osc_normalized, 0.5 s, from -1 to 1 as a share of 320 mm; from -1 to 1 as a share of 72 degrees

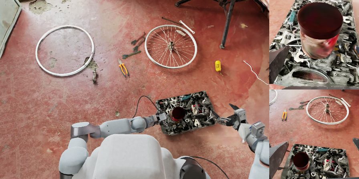R 304 -461 533, 76 29 -58, 37 -93 3, 101. L 328 -266 153, 31 -79 -54, -93 -37 0, 100. Camera 66 -6 1440, 34 0 -94, 2 -100 1

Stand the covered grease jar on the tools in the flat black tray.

done
